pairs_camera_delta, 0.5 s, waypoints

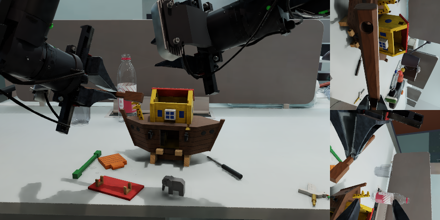R -5 -94 483, -80 18 58, -17 -98 7, 33. L -95 -31 515, 54 24 81, 20 -97 16, 9. Camera 306, 0 -96 -26

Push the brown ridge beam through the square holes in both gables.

R: position x=+0 y=+0 z=+1 rotation rx=+0.2 ry=+0.4 rz=+0.0 grip=-1 | L: position x=+13 y=-46 z=-11 rotation rx=+4.8 ry=-14.2 rz=-19.3 grip=-9
